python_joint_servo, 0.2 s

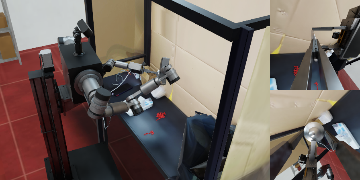R joints 155 -116 -63 -74 13 112 41, 507 -19 292, 26 75 -61, -37 -51 -78, 54. L joints -83 -116 145 -123 28 55 -39, 483 2 293, 81 -57 -13, -37 -67 64, 2. Camera -256 -1455 1272, 31 76 -56, 93 -38 0
right.servo_j([2.711, -2.019, -1.105, -1.286, 0.235, 1.946, 0.717])
right.gripper.move(0.054)
left.servo_j([-1.451, -2.029, 2.528, -2.148, 0.497, 0.952, -0.677])
left.gripper.move(0.002)

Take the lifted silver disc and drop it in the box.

right.gripper.move(0.049)
left.servo_j([-1.458, -2.018, 2.532, -2.147, 0.501, 0.952, -0.693])
left.gripper.move(0.000)
